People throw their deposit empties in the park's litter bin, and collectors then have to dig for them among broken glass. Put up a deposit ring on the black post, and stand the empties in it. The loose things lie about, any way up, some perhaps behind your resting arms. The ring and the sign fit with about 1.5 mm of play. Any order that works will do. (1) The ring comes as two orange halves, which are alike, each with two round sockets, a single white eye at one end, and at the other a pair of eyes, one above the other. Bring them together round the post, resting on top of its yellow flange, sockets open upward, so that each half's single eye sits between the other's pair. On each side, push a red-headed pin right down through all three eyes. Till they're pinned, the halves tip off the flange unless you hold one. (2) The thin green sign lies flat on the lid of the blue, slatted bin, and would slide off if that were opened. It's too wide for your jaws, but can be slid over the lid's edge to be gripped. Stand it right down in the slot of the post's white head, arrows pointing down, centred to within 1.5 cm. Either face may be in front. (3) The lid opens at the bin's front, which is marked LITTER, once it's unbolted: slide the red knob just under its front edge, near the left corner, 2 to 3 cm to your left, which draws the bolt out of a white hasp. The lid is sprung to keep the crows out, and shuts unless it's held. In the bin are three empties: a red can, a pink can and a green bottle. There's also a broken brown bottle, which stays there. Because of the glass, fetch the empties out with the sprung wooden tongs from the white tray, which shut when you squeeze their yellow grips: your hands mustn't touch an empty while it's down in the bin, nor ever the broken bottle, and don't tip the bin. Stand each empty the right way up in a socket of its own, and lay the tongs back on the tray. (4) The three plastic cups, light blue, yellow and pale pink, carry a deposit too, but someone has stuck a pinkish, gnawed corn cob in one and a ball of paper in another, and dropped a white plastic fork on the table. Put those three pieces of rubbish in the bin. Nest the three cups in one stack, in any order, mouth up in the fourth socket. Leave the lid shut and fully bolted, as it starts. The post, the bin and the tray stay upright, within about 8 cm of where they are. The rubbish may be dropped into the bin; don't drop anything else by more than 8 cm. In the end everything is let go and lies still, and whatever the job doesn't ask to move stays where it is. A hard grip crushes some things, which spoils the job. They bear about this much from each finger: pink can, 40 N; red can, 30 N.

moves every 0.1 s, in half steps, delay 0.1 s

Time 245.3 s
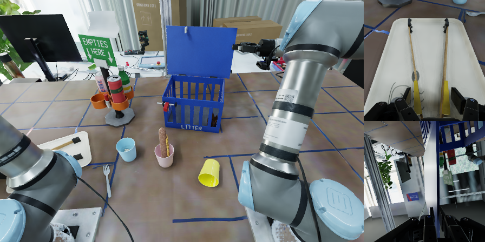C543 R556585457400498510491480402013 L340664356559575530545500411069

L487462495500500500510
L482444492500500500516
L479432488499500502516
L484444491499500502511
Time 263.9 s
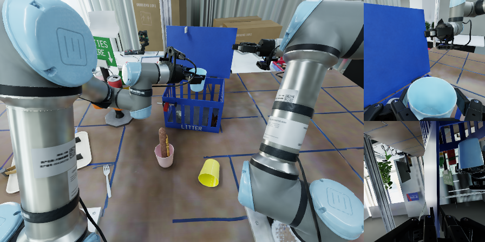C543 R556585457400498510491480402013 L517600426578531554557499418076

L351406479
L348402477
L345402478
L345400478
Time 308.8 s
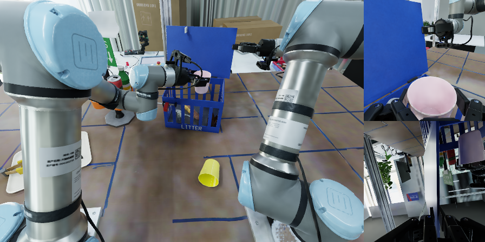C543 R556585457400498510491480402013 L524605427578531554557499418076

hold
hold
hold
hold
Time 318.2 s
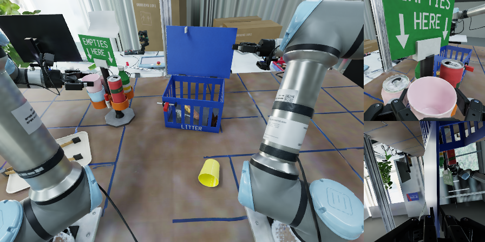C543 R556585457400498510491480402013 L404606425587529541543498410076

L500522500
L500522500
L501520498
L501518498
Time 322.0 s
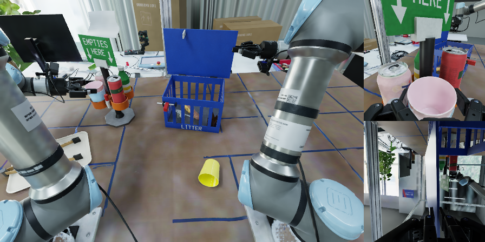C543 R554584447401499512488505401013 L405615425587528541543497410076

R495502460531504497500
R493506459531504497500
R493508459534504496500
R492508457534504496500
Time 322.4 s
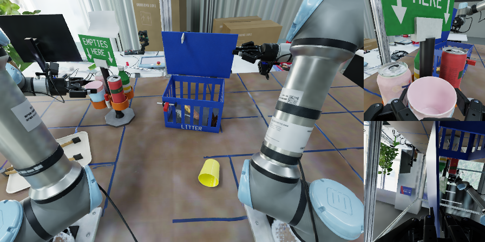C543 R553584442401499513487519403013 L405615425587528541543497410076

R494508462531504497500
R495510460531502497500
R495512460532502495500
R494514458534502496500
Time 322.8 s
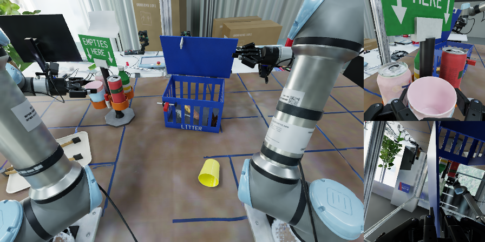C543 R552585438401498514486532406013 L405615425587528541543497410076

R494514462531502497500
R494516462532502495500
R494518462532502495500
R493520459535502494500
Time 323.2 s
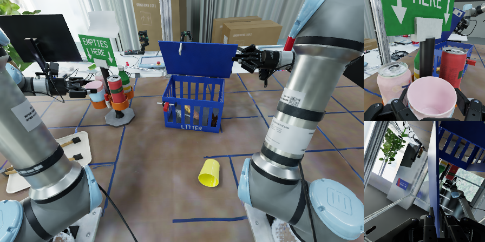C543 R551587433401498515486545412013 L405615425587528541543497410076

R494518465531500497500
R494520465532500495500
R494522465532500495500
R494526462534500496500
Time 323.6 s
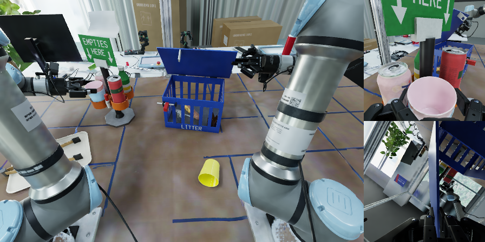C543 R550590429401497515486556419013 L405615425587528541543497410076

R495524468531500497500
R495526468531500497500
R495528468532500495500
R495530468535500494500
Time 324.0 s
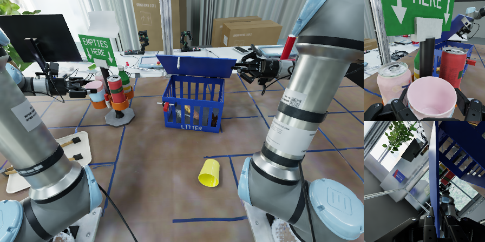C543 R550593424401497514487567427013 L405615425587528541543497410076

R496526470532500495500
R495530472532500495500
R495532472532500495500
R495534472534500496500
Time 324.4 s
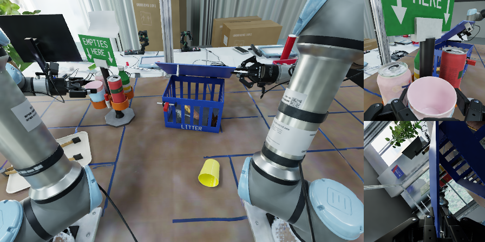C543 R549596421401497514489577437013 L405615425587528541543497410076

R496530475530500496500
R496532475532498495500
R498534476532498495500
R498538476535498494500
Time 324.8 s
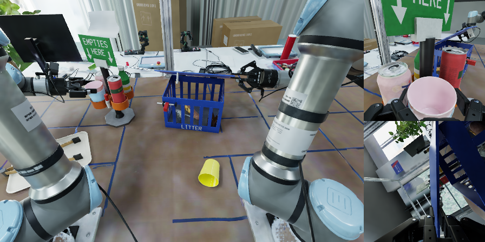C543 R548600418401497513490585448013 L405615425587528541543497410076

R497536480530498496500
R497538480532498495500
R498540483532500495500
R498540483532500495500
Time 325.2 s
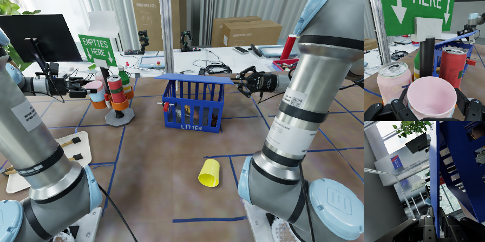C543 R548605415401497512493591460013 L405615425587528541543497410076

R497538485530500496500
R498538487528500495500
R499534490525498496500
R499532490525498496500
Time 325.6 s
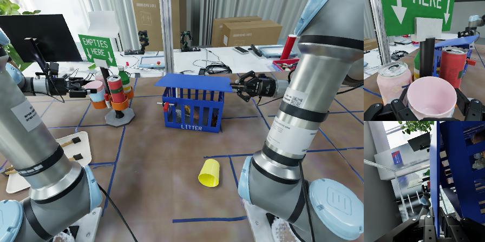C543 R547609413401498512494596472013 L405615425587528541543497410076

R499530493523498497500
R499528493521498496500
R499526493518500496500
R498522495515500497500
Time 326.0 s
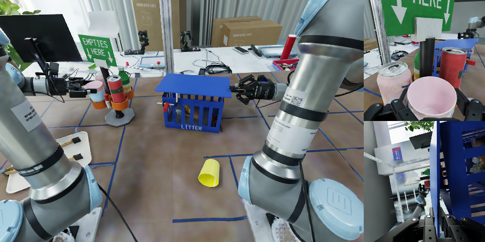C543 R547612413401498511496598481013 L405615425587528541543497410076

R500518496513500498500
R499518497513500498500
R501516498512500500500
R501516498510500499500
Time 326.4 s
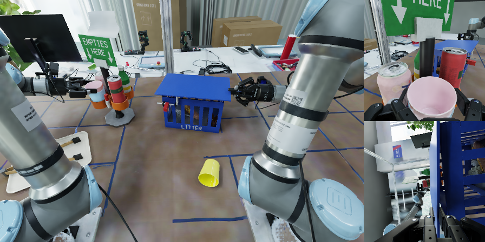C543 R547615412401499511497599488013 L405615425587528541543497410076

R501514498510500499500
R501512498510500499500
R501512498508500498500
R501510498507500499500
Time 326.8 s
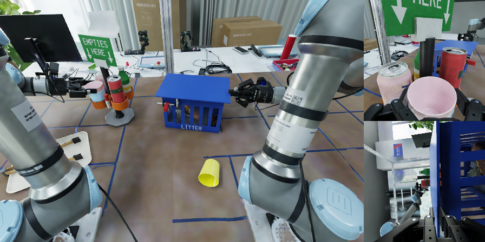C543 R547617412401499510498600492013 L405615425587528541543497410076

R501510498507500499500
R501510498507500499500
R501510498505498498500
R501510498505498498500
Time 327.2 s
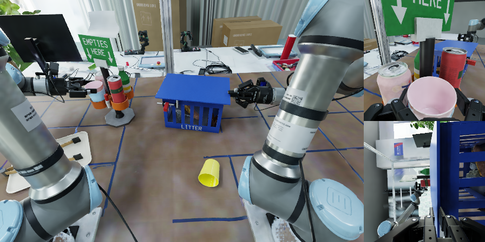C543 R547618412401499510499600495013 L405615425587528541543497410076

R501510498505498498500
R501510498505500498500
R498508499507500499500
R498508499507500499500
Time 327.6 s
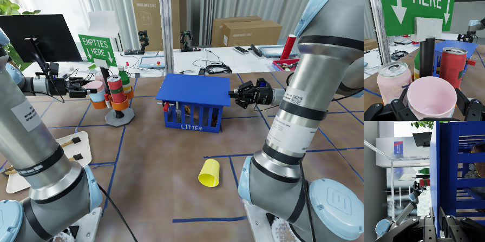C543 R547619412400500510499600497013 L405615425587528541543497410076

R498508499505500498500
R500508500
R500506500
hold
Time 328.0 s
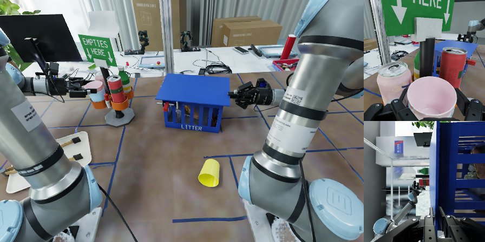C543 R547620412400500510500600500013 L405615425587528541543497410076

hold
hold
hold
L500500500500500500514
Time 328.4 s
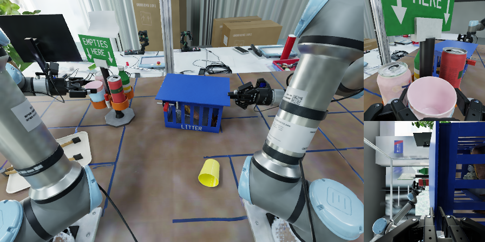C543 R547620412400500510500600500013 L405615425587528541543497410076

L500500500500500500509
L500500500500500500509
L500500500500500500509
L500500500500500500509
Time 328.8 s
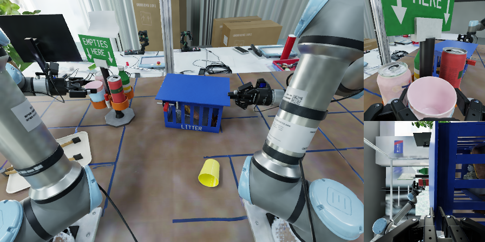C543 R547620412400500510500600500013 L405615425587528541543497410080

hold
hold
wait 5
L483484493
L468470487
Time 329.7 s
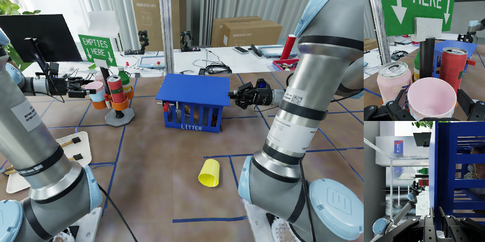C543 R547620412400500510500600500013 L405615425587528541543497410084

L467440461503508506500
L471416438506518510500
L500406413510530519500
L528400397512542523500
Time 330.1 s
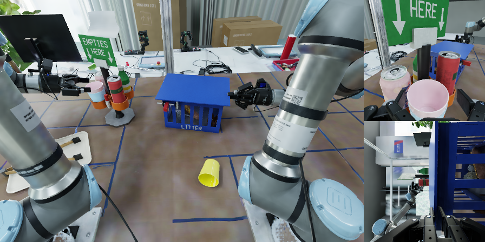C543 R547620412400500510500600500013 L401609421587530538540499409084

L553402385514550528500
L569402381516554529500
L577406378516556532500
L579408379516556532500
